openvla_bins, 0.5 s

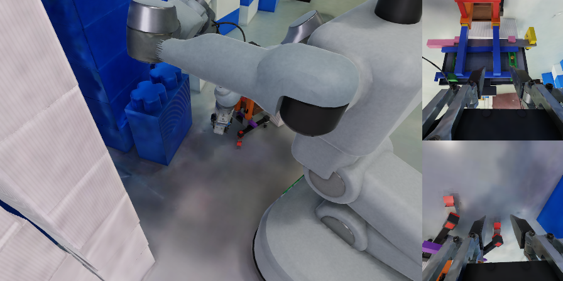R 38 -50 1236, -8 41 91, -98 -19 0, 39. L 92 -352 1098, 53 16 83, -63 -59 51, 39. Camera 1000, 0 -67 -75

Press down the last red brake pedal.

148 147 101 118 114 106 100 128 128 128 128 128 128 101
